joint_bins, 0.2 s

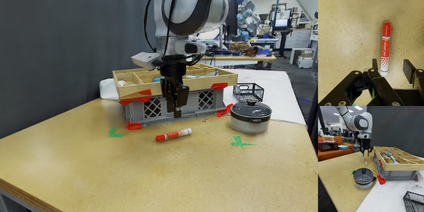R joints 23 38 -12 -103 11 139 122, 640 132 85, 0 0 -100, 88 -47 0, 46. Camera 311 581 312, 61 -71 -35, -77 -64 -4

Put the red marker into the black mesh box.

127 138 129 131 131 134 126 132
